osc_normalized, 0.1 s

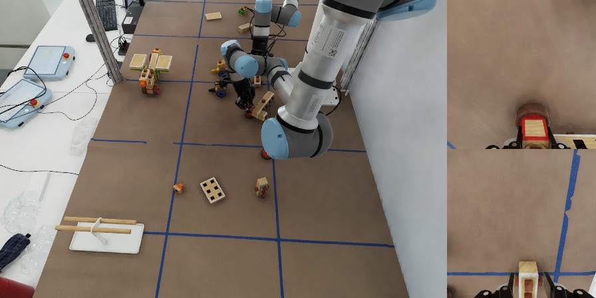R 258 -43 50, 1 38 -93, -100 1 0, 45. L 301 214 43, -33 17 -93, -50 -86 2, 32. Camera 385 1124 1007, 2 -57 -82, -100 -4 0

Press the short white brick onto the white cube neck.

[0.001, 0.012, -0.026, 0.000, 0.000, 0.000, -0.03, 0.000, 0.000, 0.000, 0.000, 0.000, 0.000, 1.00]
